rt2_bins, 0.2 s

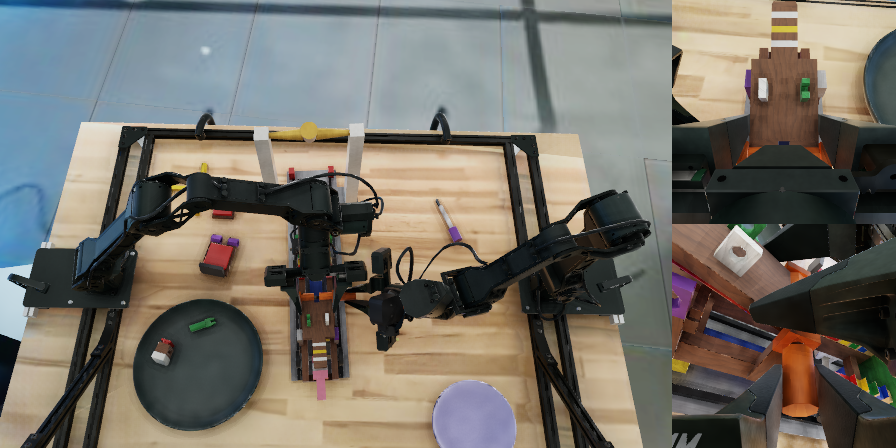R -45 -46 96, 17 88 -44, 86 7 50, 17. L -72 18 108, -72 -5 -69, -8 100 1, 59. Camera -307 -1 1037, 40 -1 -92, 1 -100 2

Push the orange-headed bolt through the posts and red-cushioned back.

0 128 128 128 128 128 128 210 128 128 128 128 128 128 200
